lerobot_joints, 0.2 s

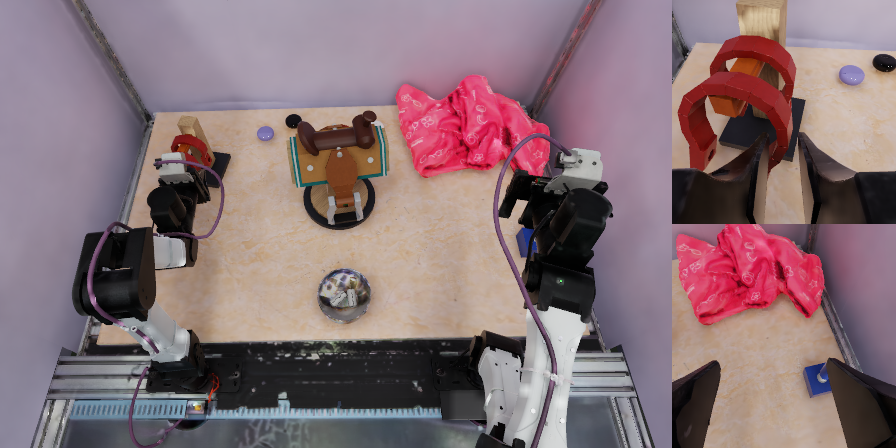R joints -19 39 50 -25 -7 -2, 266 -374 296, 95 -20 -25, -21 -98 0, 89. L joints 6 96 30 63 3 -3, 448 336 129, 100 4 -5, 5 -100 5, 21. Camera -161 -26 951, 49 2 -87, 0 -100 -3
{"right_j1.pos": -18.8, "right_j2.pos": 38.5, "right_j3.pos": 50.1, "right_j4.pos": -25.0, "right_j5.pos": -6.6, "right_j6.pos": -1.6, "right_grip.pos": 98, "left_j1.pos": 5.7, "left_j2.pos": 96.1, "left_j3.pos": 30.5, "left_j4.pos": 63.5, "left_j5.pos": 2.7, "left_j6.pos": -2.9, "left_grip.pos": 23}

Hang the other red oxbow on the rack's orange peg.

{"right_j1.pos": -18.8, "right_j2.pos": 38.5, "right_j3.pos": 50.1, "right_j4.pos": -25.0, "right_j5.pos": -6.6, "right_j6.pos": -1.6, "right_grip.pos": 99, "left_j1.pos": 8.2, "left_j2.pos": 80.0, "left_j3.pos": 21.1, "left_j4.pos": 55.3, "left_j5.pos": 6.3, "left_j6.pos": -3.6, "left_grip.pos": 66}
